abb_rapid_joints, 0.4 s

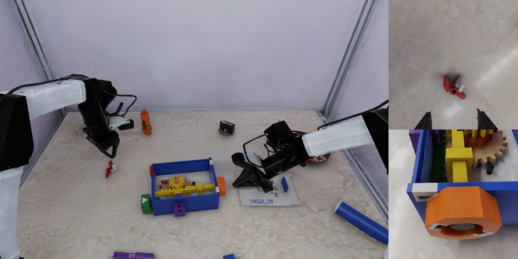R joints 23 112 62 -16 -52 -62, 301 -115 60, -10 82 -57, 99 12 -1, 0. L joints -15 123 104 -68 2 29, 415 288 87, 4 -5 -100, -69 -72 1, 42. Camera -169 10 665, 77 0 -64, 0 -100 0
T_ROB_R: MoveAbsJ [23.2,112.3,61.6,-16.1,-51.7,-61.6], vmax, fine, tool0;
T_ROB_R: g_MoveTo 0.0;
T_ROB_L: MoveAbsJ [-14.9,122.5,103.9,-67.8,1.9,29.0], vmax, fine, tool0;
T_ROB_L: g_MoveTo 41.9;

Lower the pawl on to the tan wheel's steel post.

T_ROB_L: MoveAbsJ [-15.1,124.1,100.3,-62.8,1.7,28.7], vmax, fine, tool0;
T_ROB_L: g_MoveTo 43.0;
